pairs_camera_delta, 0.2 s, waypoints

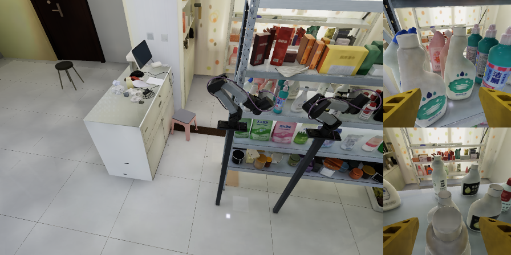R 1057 -204 1443, 23 -53 82, 97 17 -16, 74. L 488 -209 1457, 39 -57 72, 92 29 -27, 72. Camera 1031, 0 -72 -69

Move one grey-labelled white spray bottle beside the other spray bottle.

R: position x=-3 y=-2 z=-7 rotation rx=+0.2 ry=-0.1 rz=-0.8 grip=+1 | L: position x=+0 y=+0 z=+0 rotation rx=+0.0 ry=+0.0 rz=-0.1 grip=+1
